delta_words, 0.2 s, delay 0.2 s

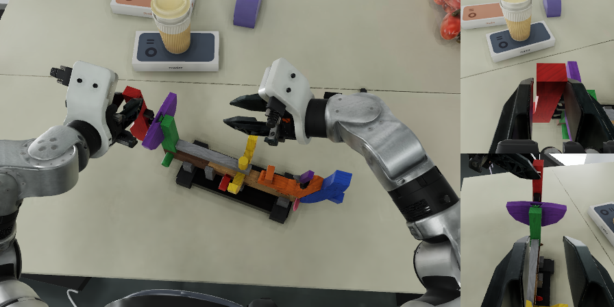R 5 468 274, -90 33 27, 28 0 96, 24. L -145 483 309, 32 49 81, 93 -1 -36, 22. Camera 683, 0 91 41, 100 0 0

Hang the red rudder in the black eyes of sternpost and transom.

R right 0 tipaway 0 open 1 L left 1 down 12 away 1 tipaway 0 close 12
